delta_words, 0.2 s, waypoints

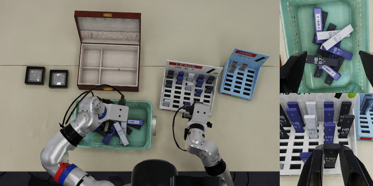R 200 1260 324, 16 44 88, 99 -1 -17, 19. L -87 1237 263, 37 93 -7, -13 -2 -99, 70. Camera 1367, 0 96 28, 100 0 0

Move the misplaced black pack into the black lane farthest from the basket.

R left 1 up 23 away 1 tipaway 0 close 13 L right 0 close 1
